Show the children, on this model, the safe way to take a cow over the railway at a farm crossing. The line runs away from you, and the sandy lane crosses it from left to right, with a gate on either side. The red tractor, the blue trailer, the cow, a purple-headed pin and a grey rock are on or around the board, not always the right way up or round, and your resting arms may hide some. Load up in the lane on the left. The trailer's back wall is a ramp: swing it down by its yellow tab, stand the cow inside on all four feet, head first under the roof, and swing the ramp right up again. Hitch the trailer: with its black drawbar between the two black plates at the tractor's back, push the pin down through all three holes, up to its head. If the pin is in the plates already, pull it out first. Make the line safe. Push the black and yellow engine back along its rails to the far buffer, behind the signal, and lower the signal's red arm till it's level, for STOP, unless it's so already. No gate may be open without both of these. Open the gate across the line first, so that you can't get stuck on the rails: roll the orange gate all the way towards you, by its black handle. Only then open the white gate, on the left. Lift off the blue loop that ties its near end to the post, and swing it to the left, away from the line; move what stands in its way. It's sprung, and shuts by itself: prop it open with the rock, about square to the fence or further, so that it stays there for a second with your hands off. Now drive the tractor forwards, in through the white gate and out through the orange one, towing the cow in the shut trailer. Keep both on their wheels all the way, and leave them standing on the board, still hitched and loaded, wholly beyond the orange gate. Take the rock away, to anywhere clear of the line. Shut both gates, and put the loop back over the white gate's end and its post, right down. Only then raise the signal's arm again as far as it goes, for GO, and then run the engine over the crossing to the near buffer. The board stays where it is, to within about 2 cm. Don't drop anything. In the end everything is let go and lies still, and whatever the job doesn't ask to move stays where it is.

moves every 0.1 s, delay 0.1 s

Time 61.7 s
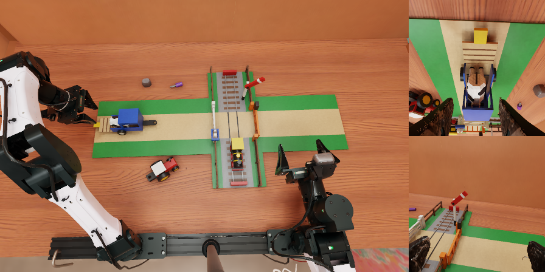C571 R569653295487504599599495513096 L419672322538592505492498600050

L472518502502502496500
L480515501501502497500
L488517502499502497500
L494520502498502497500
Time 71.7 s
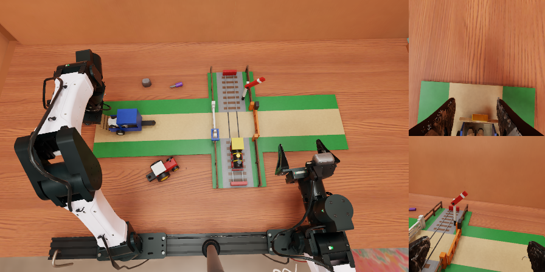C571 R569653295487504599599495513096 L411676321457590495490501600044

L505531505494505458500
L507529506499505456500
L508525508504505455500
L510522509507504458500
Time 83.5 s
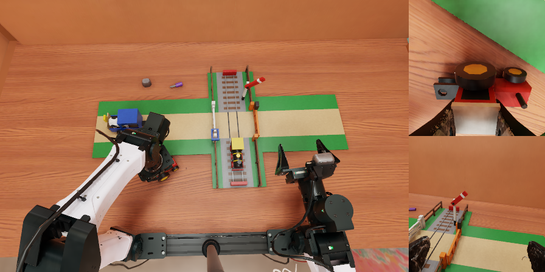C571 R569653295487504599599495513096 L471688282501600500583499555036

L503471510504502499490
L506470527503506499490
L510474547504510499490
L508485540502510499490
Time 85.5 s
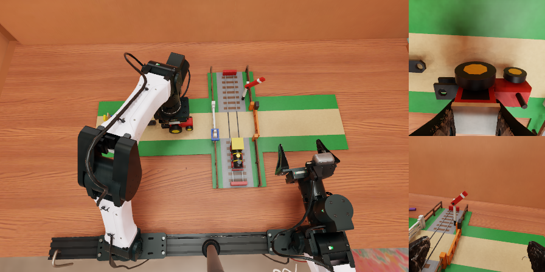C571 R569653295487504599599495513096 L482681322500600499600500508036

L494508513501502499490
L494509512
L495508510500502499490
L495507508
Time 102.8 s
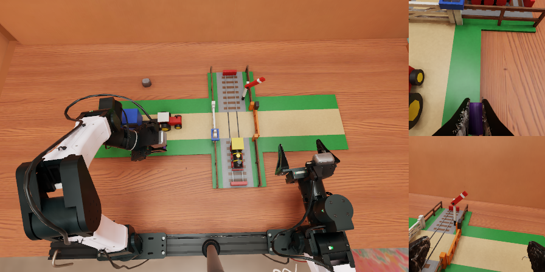C571 R569653295487504599599495513096 L476684298570571502506497400014

L502524497497500496490
L502520501500500497490
L502520500500499497490
L502517499499499496490
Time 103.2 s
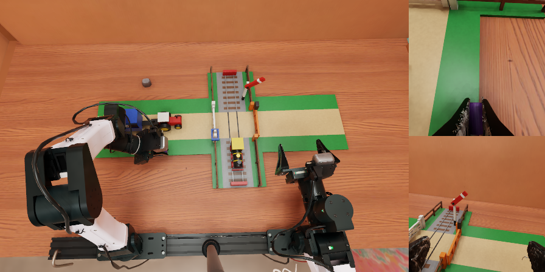C571 R569653295487504599599495513096 L476692297571571501505496400014

L502514499498499496490
L502510500498499496490
L502507500499500497490
L501507499
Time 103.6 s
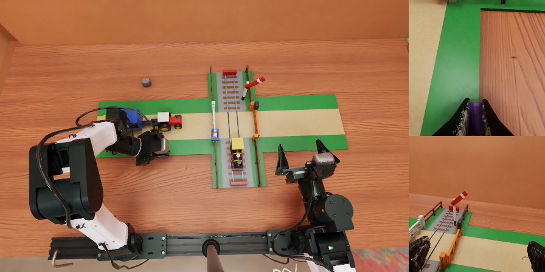C571 R569653295487504599599495513096 L476695297572569501505496400014

L499502504501501501490
L497498509503501504490
L497498509503501504490
L496498509503500504490
L496498509503500504490
L496498509503500504490
L495498509503500503490
L496498509503500503490
L496498509502500503490
L496498509502500503490
L496498509502500503490
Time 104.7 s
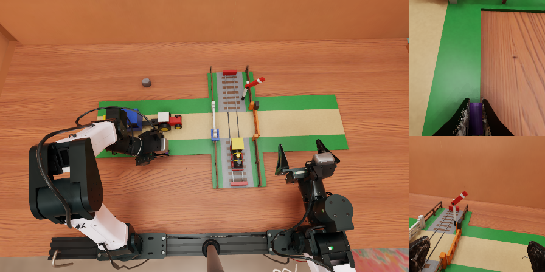C571 R569653295487504599599495513096 L476695298572570501505497400014

L497498508502500502490
L497498507
L498498507
L498498507
L498498507
L498498507
L498498507
L498498506
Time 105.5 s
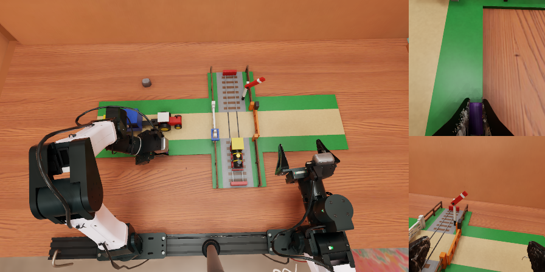C571 R569653295487504599599495513096 L475695298571571502505498400014

L499498504
L501498503
L501498502
L501498502
L501498502
L501498502
L501498502
L502498501
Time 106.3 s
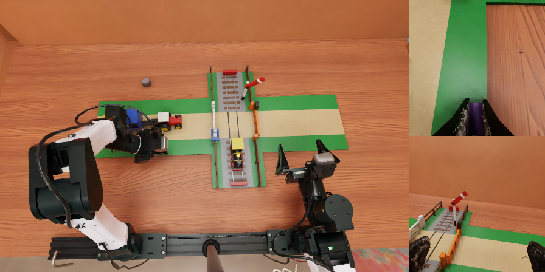C571 R569653295487504599599495513096 L474695299569572502505499400014

L502498501
L502498501
L501499500500500499518
L500501499500500500518
L495490502501499498513
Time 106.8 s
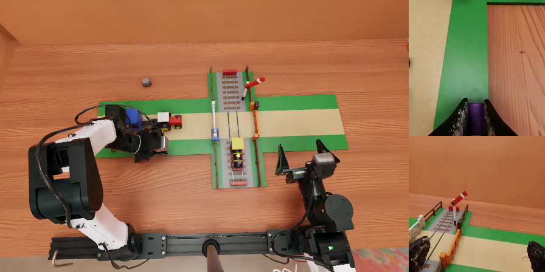C571 R569653295487504599599495513096 L474695300569572503505499400024

L491480504502499495500
L481472503503500497500
L473469503504500500500
L485464502500503507500
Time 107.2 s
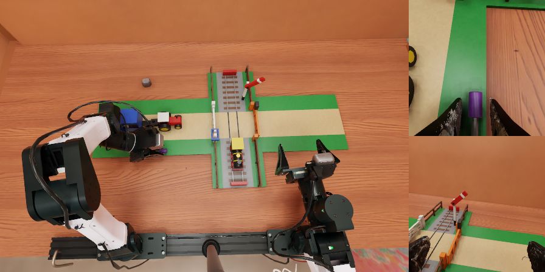C571 R569653295487504599599495513096 L470691299570572501506495400031

L499462501495506513500
L508475500489507522500
L512490499485507528500
L509499497484504533500
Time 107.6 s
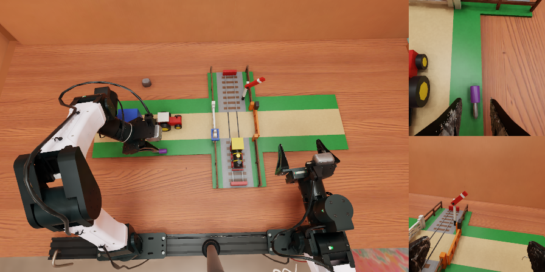C571 R569653295487504599599495513096 L470680300559580491500489401031

L506502497484502536500
L503505497489500539500
L503505498495499541500
L502503499501498542500
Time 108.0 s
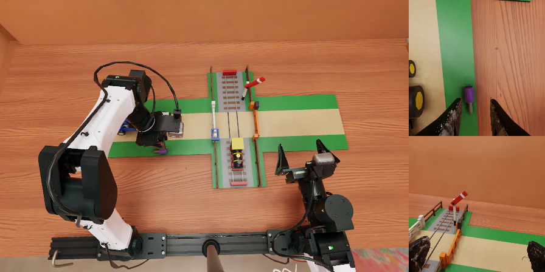C571 R569653295487504599599495513096 L476677300527594477498477403031

L501501500505497542500
L499499502509497541500
L499497503513497540500
L497501505517498538500
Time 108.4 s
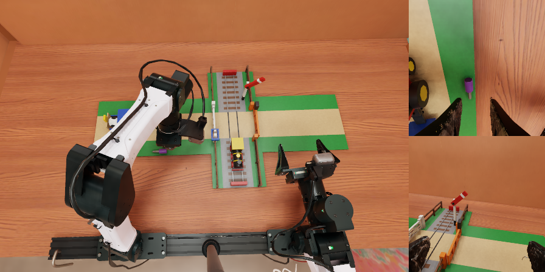C571 R569653295487504599599495513096 L481676299488598483503484401031

L495506506519499536500
L485520505512498528500
L477534502505497520500
L476530498500497513500
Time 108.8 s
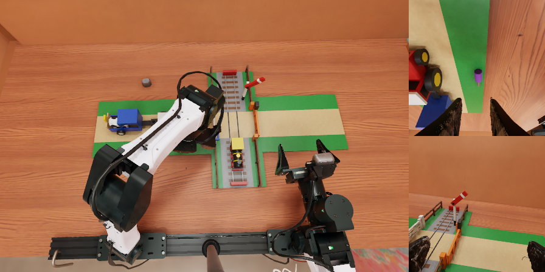C571 R569653295487504599599495513096 L483677301460592500504501400031

L481520495497498509500
L486510496498499506500
L489508496498499505500
L489509495497499505500
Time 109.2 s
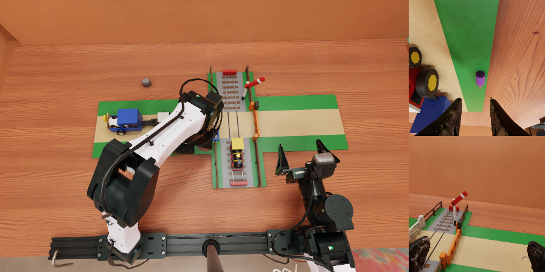C571 R569653295487504599599495513096 L480682301455589500504502400031

L490509495497499505500
L490509495497499504500
L490509495497499504500
L490509495497499504500
L490509494497499504500
L490509494497499504500
L490509494497499504500
L490509494497499504500
L490509494497499504500
L492507496497499504500
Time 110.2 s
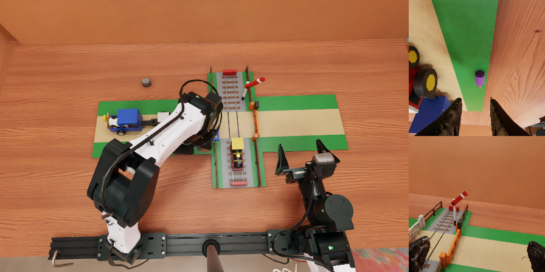C571 R569653295487504599599495513096 L479682300454589499505502400031

L495505498498499503500
L498503499
L498502500
L499501500
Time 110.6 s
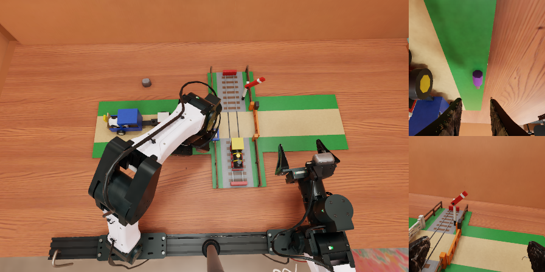C571 R569653295487504599599495513096 L478683300452588498505501400031

hold
hold
hold
hold
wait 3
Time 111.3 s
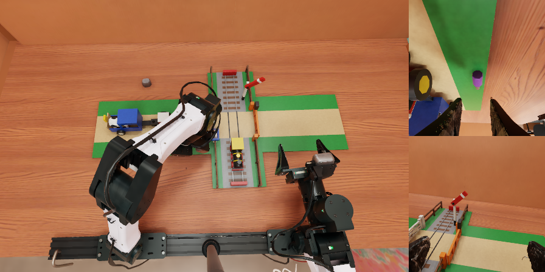C571 R569653295487504599599495513096 L478684300451587498506501400031

hold
L494504501500500501500
L488508503501500503500
L484515502500500503500
L484519499499500503500
L489514497498501502500
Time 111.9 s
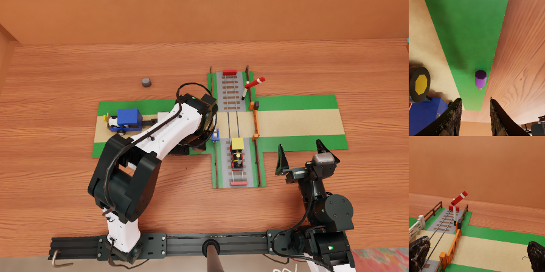C571 R569653295487504599599495513096 L474686301450586498508502400031

L491513497
L493513499
L493512498
L493511497
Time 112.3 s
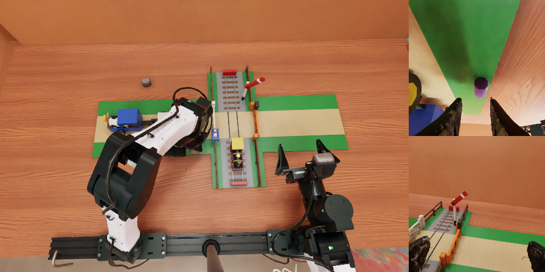C571 R569653295487504599599495513096 L472691301449586497508502400031

L494510497
L494510498
L495509498
L496507498
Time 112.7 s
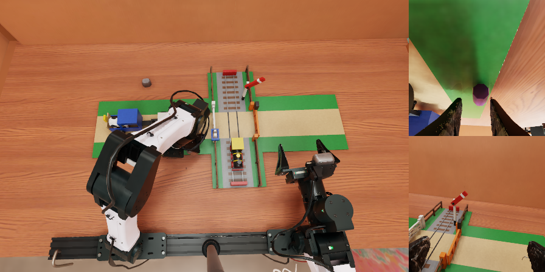C571 R569653295487504599599495513096 L470693300449586497508502400031

L498504498
L501504496498501499500
L504505495498500498500
L504505496
L504505496
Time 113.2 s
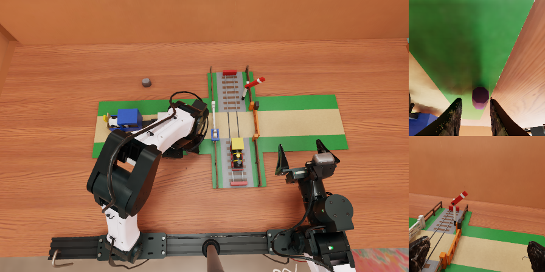C571 R569653295487504599599495513096 L469694300449586497508501400031

L504504496
L504504496
L504504496
L504504496
L504504496
L504503497
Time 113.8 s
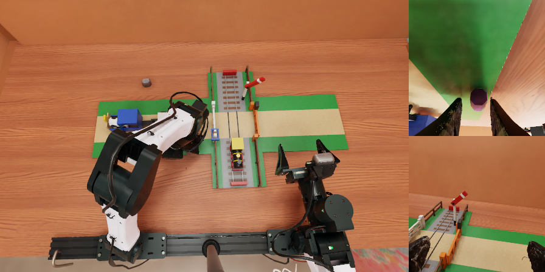C571 R569653295487504599599495513096 L469695300449586496508500400031

L503502498
L503502499
L502502499
L502501499
L502501499
L502501498
L502501499
L502501499
L503501499
L503501499
L502501499
L502501499
L502501499
L502501499
L502501499
L502501499
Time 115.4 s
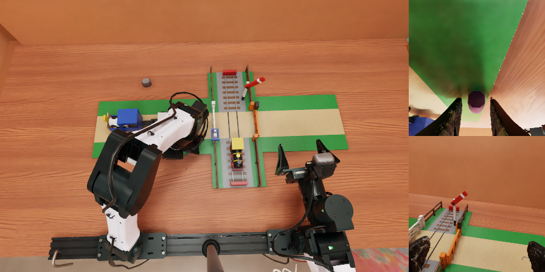C571 R569653295487504599599495513096 L470695299450586495509500400031

hold
L501500499500501500477
L500501499500501500477
L500500500500501500489
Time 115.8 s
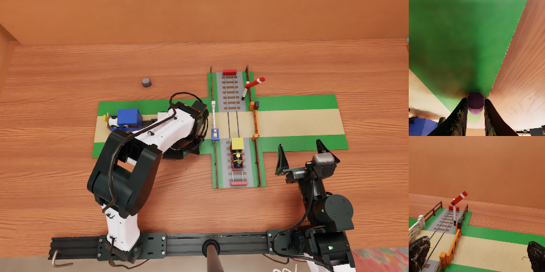C571 R569653295487504599599495513096 L470695299450587495509500400016

L500500500500501500494
L500500500500501500494
L500500500500501500494
L503482505503500497490
L506465510506499495490
L503462513515490488490
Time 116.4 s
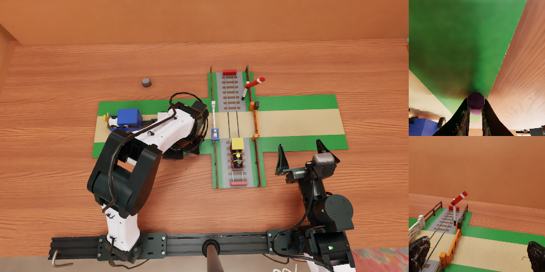C571 R569653295487504599599495513096 L470695299450586494509499400014

L500461518525480481490
L496465521530473476490
L492472516529470475490
L494477515528470474490
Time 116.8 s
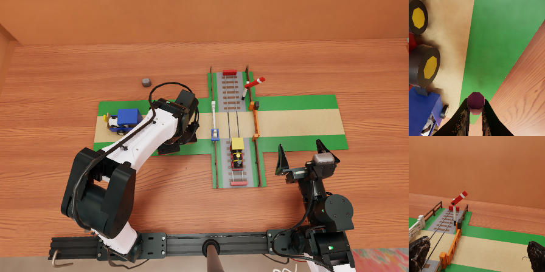C571 R569653295487504599599495513096 L469686305466594509528520406014

L495477514527470472490
L495475515527471470490
L496475516527472469490
L496475516526474469490
